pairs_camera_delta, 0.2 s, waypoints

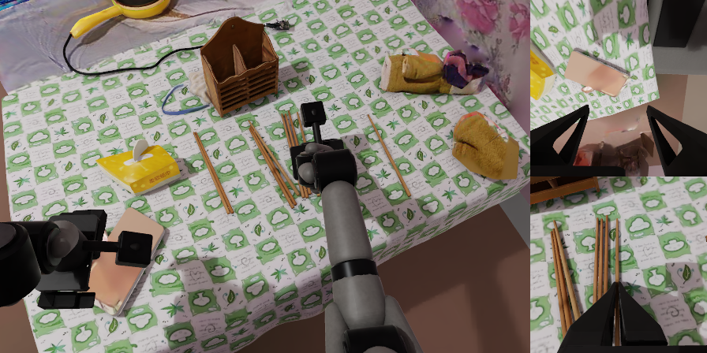R 93 -44 927, -10 -14 99, 99 -15 8, 4. L -261 140 658, -2 47 88, 3 88 -47, 89. Camera 809, 0 -47 -88

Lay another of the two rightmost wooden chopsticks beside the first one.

R: position x=+1 y=-4 z=-11 rotation rx=-0.6 ry=+0.3 rz=-0.1 grip=-4
